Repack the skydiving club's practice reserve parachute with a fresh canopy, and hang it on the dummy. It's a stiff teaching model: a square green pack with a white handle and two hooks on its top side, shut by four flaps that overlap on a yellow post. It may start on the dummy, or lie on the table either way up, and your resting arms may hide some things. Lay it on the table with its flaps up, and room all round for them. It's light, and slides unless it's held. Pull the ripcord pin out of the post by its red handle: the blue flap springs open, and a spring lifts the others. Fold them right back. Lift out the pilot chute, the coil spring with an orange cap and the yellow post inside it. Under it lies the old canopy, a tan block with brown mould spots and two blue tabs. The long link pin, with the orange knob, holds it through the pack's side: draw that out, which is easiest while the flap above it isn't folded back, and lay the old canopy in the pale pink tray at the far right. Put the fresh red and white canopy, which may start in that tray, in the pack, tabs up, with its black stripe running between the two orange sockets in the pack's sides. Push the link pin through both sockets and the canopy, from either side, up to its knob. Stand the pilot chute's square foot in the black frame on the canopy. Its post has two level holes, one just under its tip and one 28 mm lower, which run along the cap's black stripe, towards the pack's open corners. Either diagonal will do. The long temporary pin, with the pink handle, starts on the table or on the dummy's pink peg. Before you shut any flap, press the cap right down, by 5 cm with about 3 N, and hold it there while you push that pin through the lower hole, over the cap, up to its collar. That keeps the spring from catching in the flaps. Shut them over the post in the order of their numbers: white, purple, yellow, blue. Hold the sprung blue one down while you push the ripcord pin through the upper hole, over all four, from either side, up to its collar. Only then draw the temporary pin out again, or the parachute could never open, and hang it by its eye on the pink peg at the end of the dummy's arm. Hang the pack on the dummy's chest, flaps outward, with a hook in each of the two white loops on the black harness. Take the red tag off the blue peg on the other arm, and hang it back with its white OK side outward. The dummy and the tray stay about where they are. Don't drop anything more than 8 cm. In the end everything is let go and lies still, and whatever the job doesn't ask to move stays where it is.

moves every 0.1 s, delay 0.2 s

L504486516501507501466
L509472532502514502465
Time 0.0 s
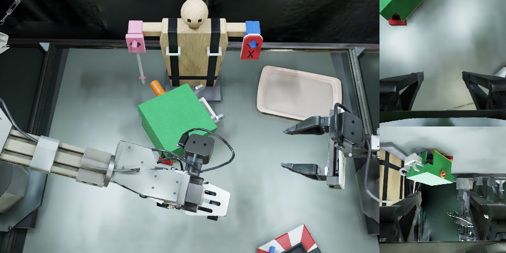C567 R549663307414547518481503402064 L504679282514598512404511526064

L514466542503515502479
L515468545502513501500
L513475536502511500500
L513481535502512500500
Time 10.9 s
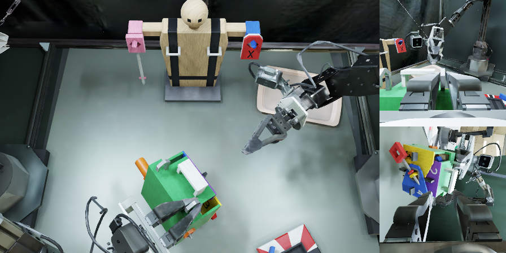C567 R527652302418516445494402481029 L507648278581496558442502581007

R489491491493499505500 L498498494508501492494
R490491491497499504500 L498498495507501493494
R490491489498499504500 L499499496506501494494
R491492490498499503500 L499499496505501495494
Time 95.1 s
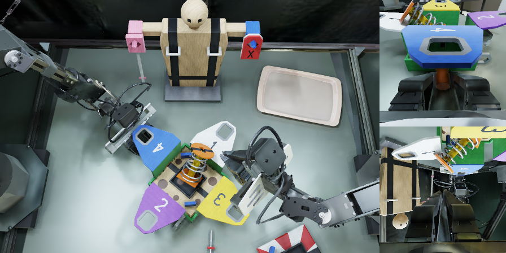C567 R517662304434546559433500426000 L484698313569535437567501574021

R496504510481513493500
R496507509481513492500
R495507509482513491500
R495507509482513491500
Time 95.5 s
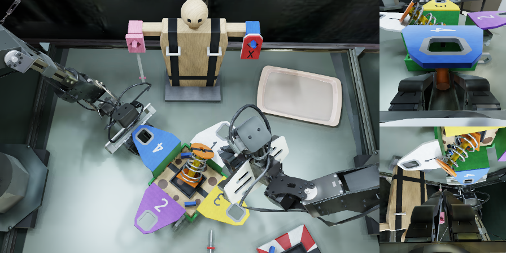C567 R516662307447564556423493436000 L484698313569535437567501574021

R496507509482513491500
R496507509482513491500
R496507508482513492500
R495507508482513492500
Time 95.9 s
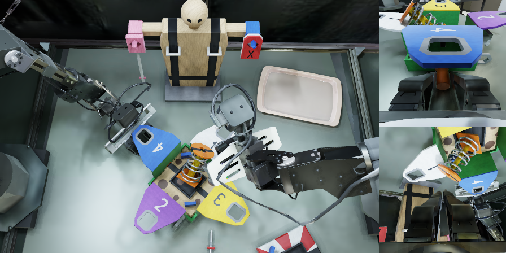C567 R516664309463580547414490450000 L484698313569535437567501574021

R495507509482512491500
R495505508482512491500
R495505508482513492500
R495505508482512492500
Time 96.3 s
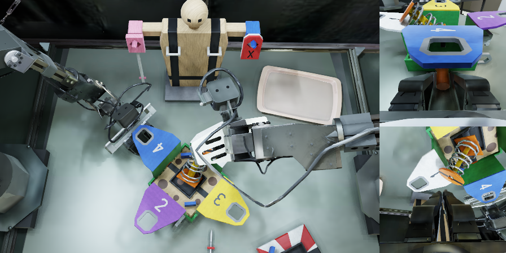C567 R515666312478592533407491465000 L484698313569535437567501574021

R495505508482512492500
R495505508482512492500
R495510507484511493500
R495514506486510494500
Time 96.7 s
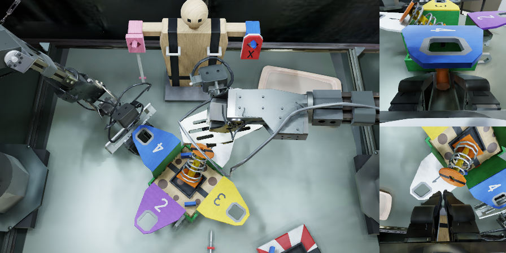C567 R514668314492599515402495480000 L484698313569535437567501574021

R496518504491506496500
R496520502495503498500
R495518499
R495516497
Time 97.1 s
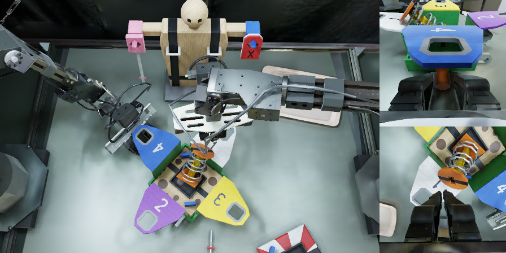C567 R513673316500600501400501490000 L484698313569535437567501574021

R496510496
R497507493
R497505492
R496504491
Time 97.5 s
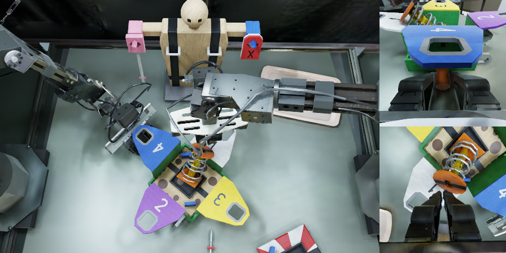C567 R511677316500600500400500491000 L484698313569535437567501574021

R495502491
R494500491
R494497492
R494495491
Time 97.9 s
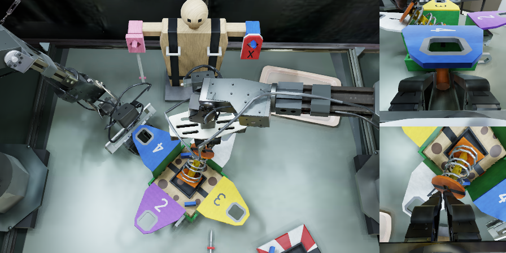C567 R511678314501600500400501491000 L484698313569535437567501574021

R496489493
R496484495
R495481494
R493479492
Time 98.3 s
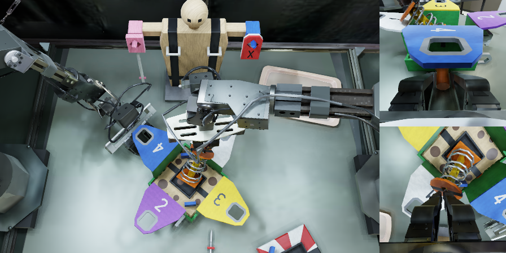C567 R510676312502600500400502491000 L484698313569535437567501574021

R490481485
R487485480
R487490479
R491496485
